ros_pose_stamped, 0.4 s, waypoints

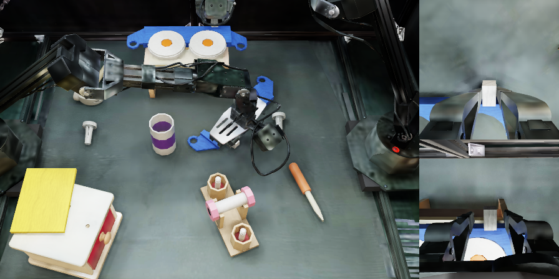R 335 -51 150, 1 1 -100, 0 -100 -1, 38. L 51 -95 14, 1 0 -100, -71 70 -1, 18. Camera -500 -11 857, 55 -3 -84, -2 -100 2
right_pose: {position: {x: 0.3351, y: -0.0512, z: 0.1498}, orientation: {x: -1.000, y: 0.001, z: -0.006, w: 0.004}}
right_gripper: {position: 0.0381}
left_pose: {position: {x: 0.0511, y: -0.0948, z: 0.0140}, orientation: {x: -0.386, y: 0.923, z: -0.002, w: 0.004}}
left_gripper: {position: 0.0177}

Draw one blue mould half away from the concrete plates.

right_pose: {position: {x: 0.3348, y: -0.0536, z: 0.1487}, orientation: {x: -1.000, y: 0.003, z: -0.006, w: 0.003}}
right_gripper: {position: 0.0000}
left_pose: {position: {x: 0.0508, y: -0.0947, z: 0.0138}, orientation: {x: -0.386, y: 0.923, z: -0.002, w: 0.004}}
left_gripper: {position: 0.0362}
